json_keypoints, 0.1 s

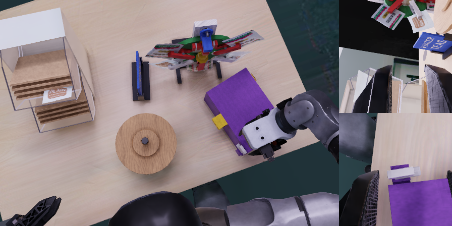R 133 -219 122, -8 59 -80, 100 10 -3, 40. L 152 192 167, 42 -91 -1, -17 -7 -98, 20. Camera 93 -26 968, 19 -7 -98, -34 -94 0
{"right": {"points": [141.9, -290.2, 218.9, 102.6, -222.3, 123.2, 162.7, -216.5, 121.7]}, "left": {"points": [101.0, 300.2, 168.1, 148.7, 190.2, 147.8, 155.3, 193.0, 186.7]}}

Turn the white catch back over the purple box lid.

{"right": {"points": [146.8, -295.0, 220.7, 105.6, -231.5, 122.9, 164.6, -221.7, 122.7]}, "left": {"points": [101.0, 300.1, 168.0, 148.7, 190.0, 147.7, 155.4, 193.0, 187.1]}}
